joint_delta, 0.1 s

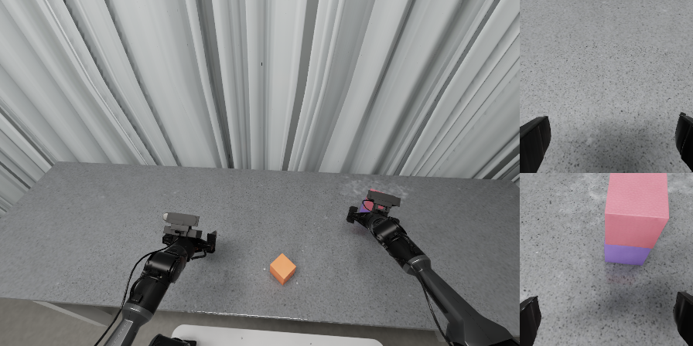R joints 12 82 -64 -36 43 55, 387 -293 129, 66 -22 -72, -31 -95 0, 99. L joints -11 57 -46 4 34 -10, 284 274 160, 76 -10 -64, -11 -99 1, 98. Camera -52 62 780, 70 4 -71, 5 -100 0

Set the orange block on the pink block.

R548458555523477459501 L500500500500500500501
